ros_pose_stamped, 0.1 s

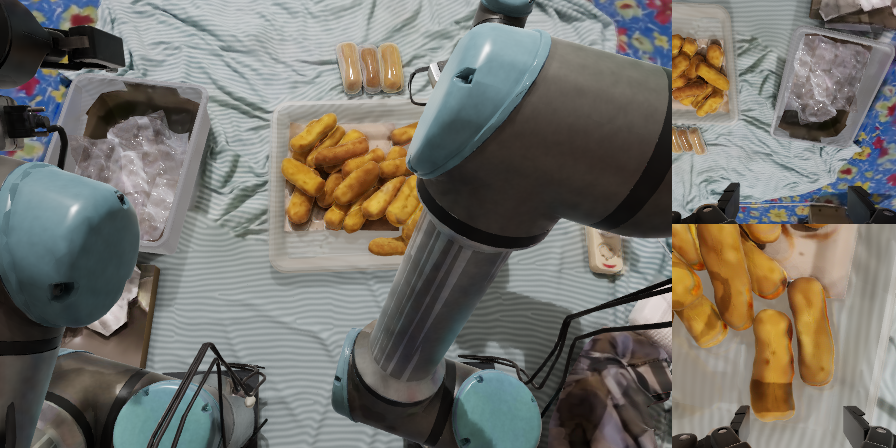R 562 -274 73, -4 -1 -100, 98 19 -4, 77. L 373 273 490, 50 2 -86, -3 100 0, 88. Camera 35 12 908, 34 -3 -94, -3 -100 2
right_pose: {position: {x: 0.5620, y: -0.2738, z: 0.0733}, orientation: {x: -0.635, y: -0.772, z: 0.015, w: 0.011}}
right_gripper: {position: 0.0769}
left_pose: {position: {x: 0.3733, y: 0.2726, z: 0.4898}, orientation: {x: -0.015, y: 0.965, z: 0.006, w: 0.261}}
left_gripper: {position: 0.0876}

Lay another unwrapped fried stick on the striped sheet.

right_pose: {position: {x: 0.5439, y: -0.2821, z: 0.0713}, orientation: {x: -0.625, y: -0.781, z: -0.002, w: -0.004}}
right_gripper: {position: 0.0754}
